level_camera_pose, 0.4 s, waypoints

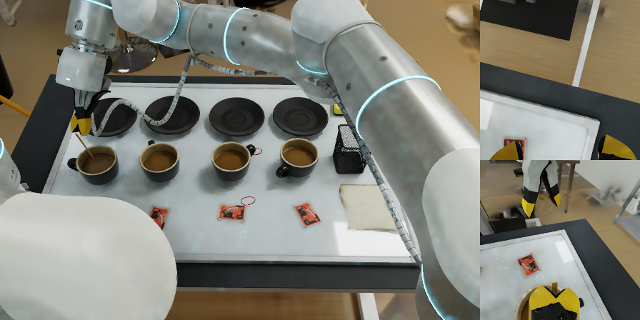R -358 669 625, -26 73 -63, -95 -6 32, 4. L -398 721 405, 0 100 0, -98 0 -19, 67. Camera 831, 1 77 64, 100 -1 0
R411667406474573437405494532004 L400680351500600500402500481067

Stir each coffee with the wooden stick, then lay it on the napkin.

R410667405473570435405493532000 L400680351500600500402500481068
